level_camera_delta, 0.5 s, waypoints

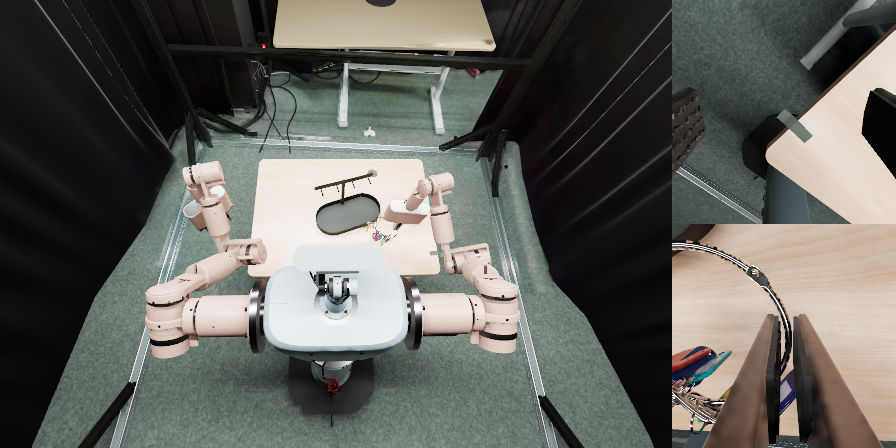R 268 1254 652, -11 99 7, 99 12 -4, 5. L -419 1174 610, 0 100 2, 72 -2 70, 82. Camera 1357, 2 88 47, 100 -2 0

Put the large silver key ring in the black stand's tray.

R351495557518543536495 L500500500500500500500
